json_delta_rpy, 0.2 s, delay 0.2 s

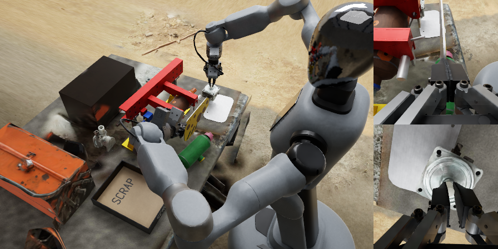R 518 -337 121, -4 6 -100, 91 42 -1, 11. L 438 75 268, -4 -82 -58, -100 4 1, 3. Camera 40 778 1189, 32 -58 -75, -87 -49 1

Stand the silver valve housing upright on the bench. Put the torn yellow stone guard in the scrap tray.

{"right": {"position": {"x": 34.3, "y": -15.0, "z": -0.4}, "rotation": {"roll": -0.1, "pitch": 0.1, "yaw": -0.7}, "grip": 0.00}, "left": {"position": {"x": -28.7, "y": 45.6, "z": -3.5}, "rotation": {"roll": -0.6, "pitch": 5.2, "yaw": 8.9}, "grip": 0.00}}
